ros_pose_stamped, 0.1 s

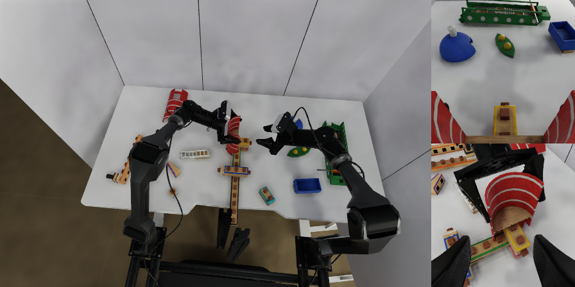R 337 -89 217, 35 74 -57, 90 -43 0, 54. L 399 -4 140, -1 -87 -49, -100 2 -2, 94. Camera -149 49 993, 49 3 -87, 7 -100 1
right_pose: {position: {x: 0.3368, y: -0.0891, z: 0.2167}, orientation: {x: -0.749, y: -0.472, z: -0.393, w: 0.248}}
right_gripper: {position: 0.0542}
left_pose: {position: {x: 0.3987, y: -0.0037, z: 0.1404}, orientation: {x: 0.602, y: -0.618, z: 0.359, w: 0.355}}
left_gripper: {position: 0.0943}

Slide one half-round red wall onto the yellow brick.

right_pose: {position: {x: 0.3368, y: -0.0891, z: 0.2169}, orientation: {x: -0.748, y: -0.472, z: -0.394, w: 0.248}}
right_gripper: {position: 0.0554}
left_pose: {position: {x: 0.3993, y: -0.0041, z: 0.1403}, orientation: {x: 0.603, y: -0.617, z: 0.360, w: 0.355}}
left_gripper: {position: 0.0580}
